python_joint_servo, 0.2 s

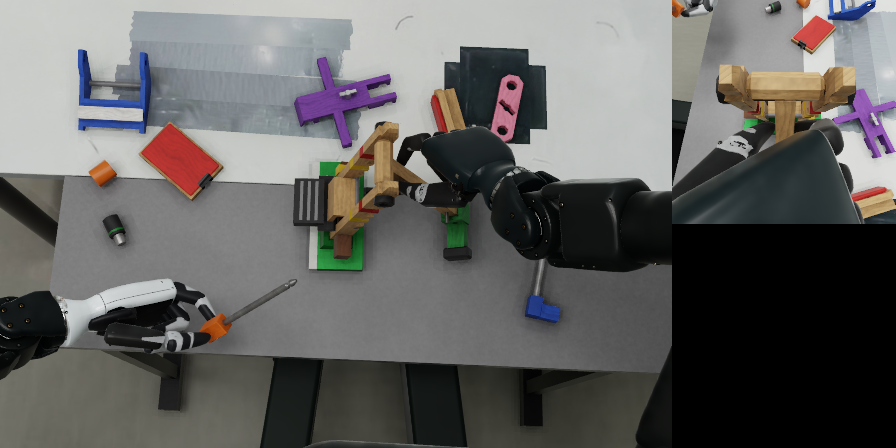R joints -115 -38 132 -18 72 10 -31, 449 -39 193, 1 69 -73, 100 1 2, 15, tips -12 77 195, -5 112 194, -15 81 136, -37 91 130, -58 103 126. L joints -48 79 -83 -21 -68 0 -12, 267 179 133, -20 -98 9, 69 -20 -69, 19, tips 18 63 195, 27 136 187, 33 95 136, 54 101 128, 77 112 122. Camera 129 26 1140, 26 1 -96, 3 -100 0
right.servo_j([-2.010, -0.665, 2.306, -0.315, 1.265, 0.175, -0.549])
right.gripper.move(0.015)
right.move_thumb(-0.012, 0.077, 0.195)
right.move_index(-0.005, 0.112, 0.194)
right.move_middle(-0.015, 0.081, 0.136)
right.move_ring(-0.037, 0.091, 0.130)
right.move_little(-0.058, 0.103, 0.126)
left.servo_j([-0.834, 1.387, -1.453, -0.367, -1.186, 0.008, -0.216])
left.gripper.move(0.019)
left.move_thumb(0.018, 0.063, 0.195)
left.move_index(0.027, 0.136, 0.187)
left.move_middle(0.033, 0.095, 0.136)
left.move_ring(0.054, 0.101, 0.128)
left.move_little(0.077, 0.112, 0.122)

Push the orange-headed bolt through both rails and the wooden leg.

right.gripper.move(0.000)
left.servo_j([-0.759, 1.282, -1.421, -0.397, -1.425, 0.004, -0.262])
left.gripper.move(0.000)
